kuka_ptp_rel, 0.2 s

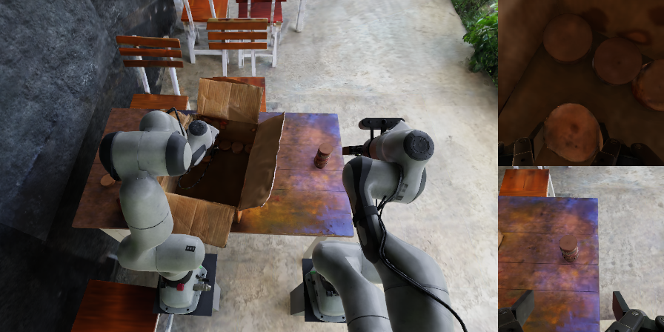R joints -5 -64 -5 -161 -1 126 -10, 356 -338 399, 50 -1 -87, 3 -100 3, 87. L joints 1 19 -2 -141 29 171 -47, 524 262 35, 22 6 -97, 31 -95 1, 62. Camera -188 20 1242, 49 2 -87, 5 -100 0

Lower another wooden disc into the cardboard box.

L: PTP_REL {A1 -0.27, A2 0.32, A3 0.31, A4 0.13, A5 -0.02, A6 0.22, A7 0.00}
L: GRIP(39.7)
